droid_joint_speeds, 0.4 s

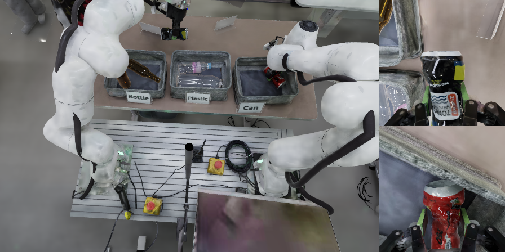R joints 8 -8 -7 -149 -1 141 -31, 431 -398 30, 1 0 -100, 58 -82 1, 56. L joints -21 33 -12 -76 11 95 -125, 587 114 113, -16 19 -97, 99 7 -15, 45. Camera -202 4 1004, 33 1 -94, 6 -100 1

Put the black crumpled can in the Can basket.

[0.00, 0.00, 0.00, 0.00, 0.00, 0.00, 0.00, 0.36, -0.01, -0.01, 0.01, 0.01, -0.01, -0.01, 0.00, 0.94]
